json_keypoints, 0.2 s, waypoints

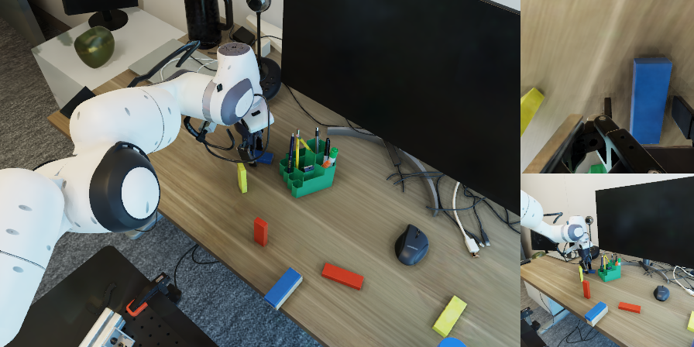R 753 255 17, 9 -11 -99, 89 45 3, 60. Camera 204 -279 887, 46 43 -78, 69 -73 0
{"arm": {"points": [742.9, 268.6, 136.0, 717.6, 237.1, 16.1, 789.1, 273.6, 18.3]}}

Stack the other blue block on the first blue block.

{"arm": {"points": [745.3, 270.4, 134.3, 721.8, 240.5, 13.7, 793.2, 276.0, 17.4]}}
